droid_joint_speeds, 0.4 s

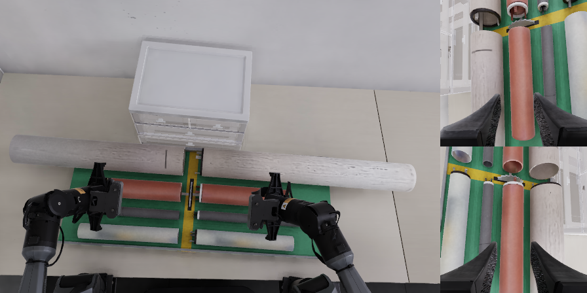R joints 29 61 -49 22 54 -80, 214 -142 230, 34 44 -83, 93 -3 37, 38. L joints 2 60 -48 -30 63 112, 227 219 229, 38 -40 -83, -90 4 -43, 38. Camera -15 0 1124, 39 -5 -92, 2 -100 6

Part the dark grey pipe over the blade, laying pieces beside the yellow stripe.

done
